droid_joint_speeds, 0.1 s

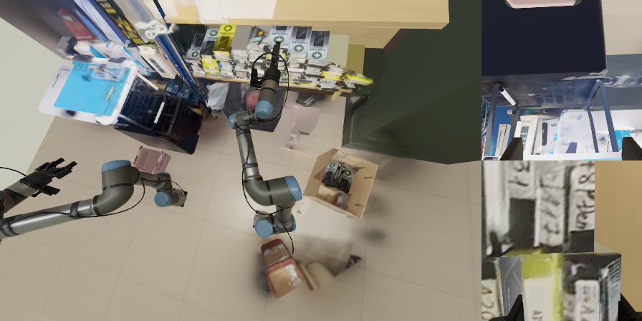R joints -66 -123 -56 3 65 -92, 881 -262 655, 100 0 8, -8 0 100, 75. L joints 31 -81 -68 -160 44 -40, 155 755 577, 83 1 -56, 1 100 3, 87. Camera 244 -306 1184, 17 17 -97, 23 -97 -13

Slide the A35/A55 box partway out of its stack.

[0.03, 0.15, -0.26, 0.10, -0.03, 0.00, 0.59, 0.00, 0.00, 0.00, 0.00, 0.00, 0.00, 0.01]
